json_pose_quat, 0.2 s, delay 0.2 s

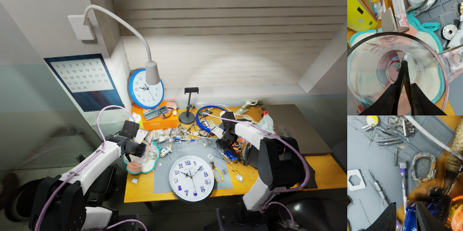R 330 -274 66, 13 1 -99, 58 -81 7, 19. L 311 177 119, 37 -17 -91, -43 -90 0, 14. Camera -66 27 822, 65 -4 -76, -6 -100 0
{"right": {"position": [0.330, -0.274, 0.066], "rotation": [0.016, 0.950, 0.305, 0.062], "gripper": 0.019}, "left": {"position": [0.311, 0.177, 0.119], "rotation": [0.043, 0.955, -0.214, 0.202], "gripper": 0.014}}

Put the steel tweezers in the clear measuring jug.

{"right": {"position": [0.328, -0.275, 0.042], "rotation": [0.010, 0.949, 0.313, 0.033], "gripper": 0.018}, "left": {"position": [0.306, 0.178, 0.117], "rotation": [0.043, 0.957, -0.213, 0.193], "gripper": 0.010}}
